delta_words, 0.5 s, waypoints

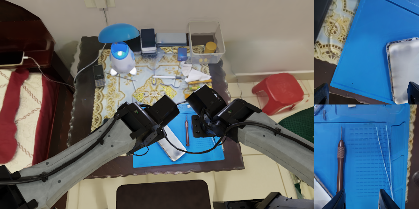R 152 640 207, -2 97 26, 100 0 7, 35. L -45 627 168, -5 98 18, 89 -4 46, 81. Camera 731, 0 91 41, 100 0 0

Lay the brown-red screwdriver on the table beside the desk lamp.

R left 37 down 47 away 1 cw 4 close 3 L left 107 up 27 near 4 tipaway 3 cw 19 tipleft 3 open 1
